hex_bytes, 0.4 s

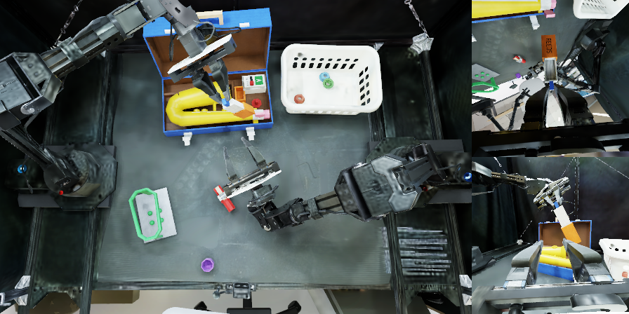R -17 694 184, -42 -37 83, 89 0 45, 43. L -40 592 266, 48 65 -59, 87 -43 24, 9. Camera 860, -2 98 22, 100 2 0

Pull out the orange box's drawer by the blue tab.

8078077F581478F8094D28A48008217A192EB58FFF
